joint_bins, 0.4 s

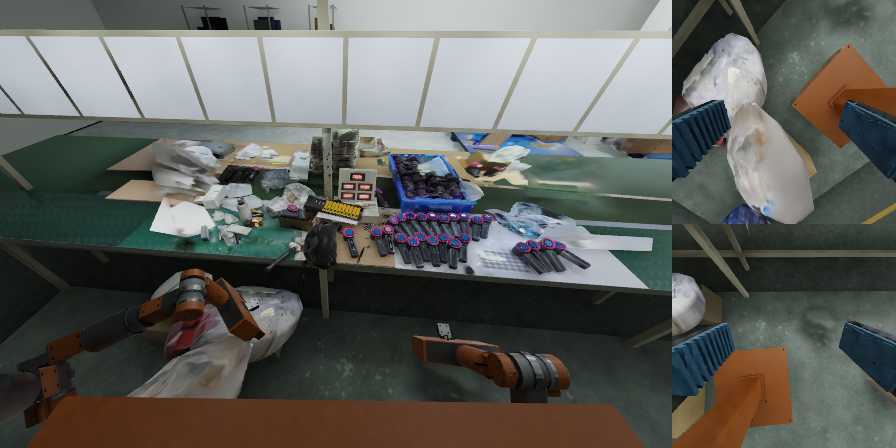R joints 91 -94 -93 -131 -7 105 3, 312 -265 161, 47 -3 -88, -7 -100 0, 88. L joints -112 -60 151 -126 -30 95 -22, 377 259 135, 13 -16 -98, -75 -66 0, 88. Torso joints 261. Base. Camera 57 -1 821, 75 1 -66, 1 -100 0

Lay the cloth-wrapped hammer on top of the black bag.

128 128 128 128 128 128 128 255 128 128 128 128 128 128 128 255 128 142 124 129
